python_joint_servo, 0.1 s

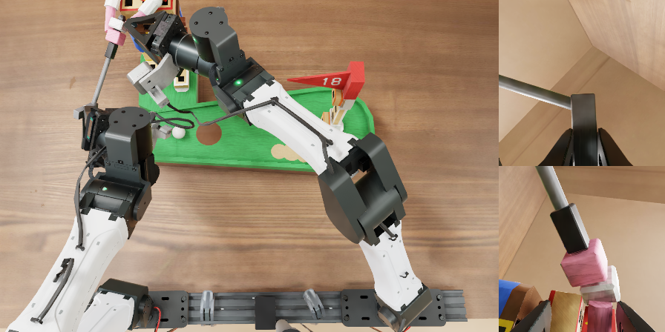R joints 40 130 106 14 -22 -98, 471 222 260, 46 88 -14, 1 15 99, 42. L joints -13 66 39 -5 -50 109, 334 307 216, 70 62 -34, -65 35 -68, 17. Camera 32 22 907, 28 1 -96, -1 -100 -1
right.servo_j([0.694, 2.262, 1.853, 0.251, -0.392, -1.706])
right.gripper.move(0.042)
left.servo_j([-0.233, 1.148, 0.677, -0.081, -0.874, 1.901])
left.gripper.move(0.017)

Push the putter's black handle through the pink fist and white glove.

right.servo_j([0.691, 2.263, 1.861, 0.268, -0.349, -1.710])
right.gripper.move(0.043)
left.servo_j([-0.233, 1.150, 0.671, -0.086, -0.894, 1.900])
left.gripper.move(0.014)
